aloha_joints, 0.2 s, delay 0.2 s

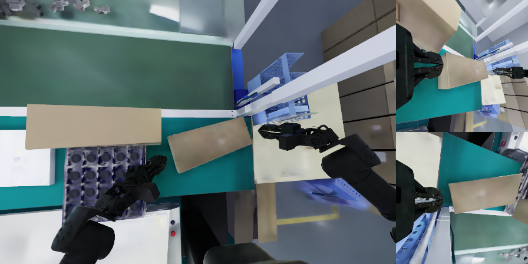R joints -11 -65 37 -118 11 23 51, 379 -239 157, 21 34 -92, 95 13 27, 0. L joints 47 49 3 -124 -6 1 -27, 272 192 150, 47 -61 -64, -88 -35 -32, 0. Camera 303 194 875, 10 -20 -98, -3 -98 19
[0.819, 0.861, 0.053, -2.163, -0.098, 0.024, -0.474, 0.00, -0.194, -1.135, 0.654, -2.065, 0.188, 0.396, 0.889, 0.00]

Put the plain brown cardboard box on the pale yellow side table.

[0.770, 0.906, 0.026, -2.135, -0.118, -0.008, -0.512, 0.00, -0.223, -1.139, 0.699, -2.040, 0.310, 0.295, 0.869, 0.00]
